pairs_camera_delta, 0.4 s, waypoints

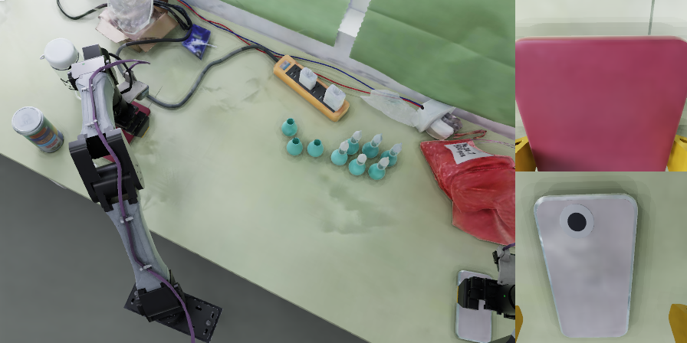R 496 279 951, 0 32 95, 98 19 -6, 92. L -340 -123 1140, 0 33 94, 89 44 -15, 78. Camera 1049, 0 -33 -94

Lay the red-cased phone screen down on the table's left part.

R: position x=-3 y=+1 z=+1 rotation rx=-0.3 ry=-0.4 rz=-0.1 grip=+1 | L: position x=+2 y=+10 z=+3 rotation rx=-1.9 ry=+0.7 rz=-0.7 grip=-35
